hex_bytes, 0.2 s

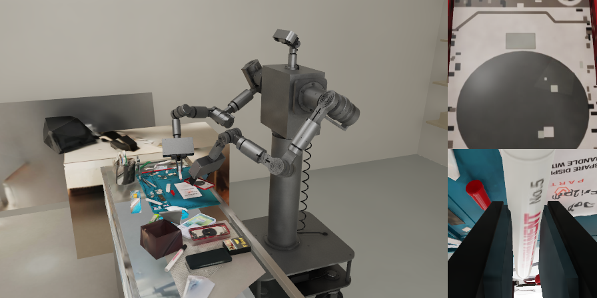R -214 761 1812, 10 80 -59, 99 -1 16, 10. L -116 759 1682, -41 82 40, 69 0 72, 70. Camera 856, 0 34 94, 100 0 0

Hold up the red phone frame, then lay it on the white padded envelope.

7F27FE8048018057FDFFF8008007F480F8008094F3
